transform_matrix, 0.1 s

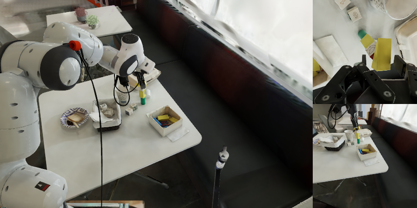R 666 -280 170, 32 -7 -95, 92 28 29, 56. Camera -242 -365 904, 71 0 -70, 1 -100 0
matrix: -0.244 0.916 0.317 0.666 0.957 0.280 -0.074 -0.280 -0.156 0.286 -0.946 0.170; gripper: 0.056

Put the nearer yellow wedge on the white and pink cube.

matrix: -0.243 0.917 0.316 0.665 0.958 0.279 -0.073 -0.279 -0.155 0.285 -0.946 0.192; gripper: 0.057
